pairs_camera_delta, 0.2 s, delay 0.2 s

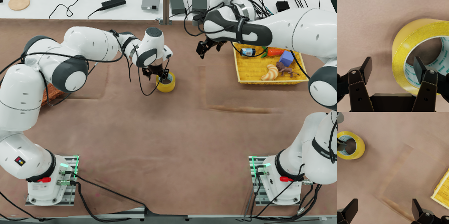R 191 -268 1090, -2 45 89, 86 -44 24, 88. L -68 -179 1308, -2 46 89, 98 18 -8, 67. Camera 1129, 2 -45 -89

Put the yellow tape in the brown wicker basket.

R: position x=+0 y=+0 z=+0 rotation rx=+0.0 ry=-0.1 rz=+0.0 | L: position x=+4 y=-3 z=+10 rotation rx=+0.2 ry=-0.5 rz=-0.1 grip=-67
